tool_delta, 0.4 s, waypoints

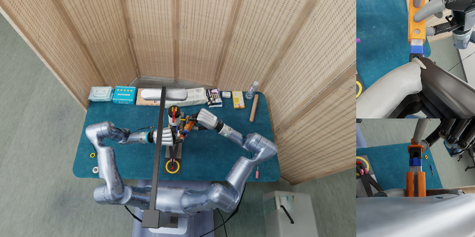R 60 921 436, -79 60 -14, -60 -71 36, 27, tips -10 102 117, -23 122 145, -29 85 92, -45 83 82, -60 78 70. L 15 924 364, 78 60 14, 61 -70 -36, 14, tips -3 96 109, 16 109 141, 19 65 66, 34 65 59, 50 71 53. Camera 1322, 0 89 46, 100 0 0

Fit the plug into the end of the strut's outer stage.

R500500500500500500473t500500501i500499500l500500500 L509501507500500500486t500500500i500500500m500500500l500500500
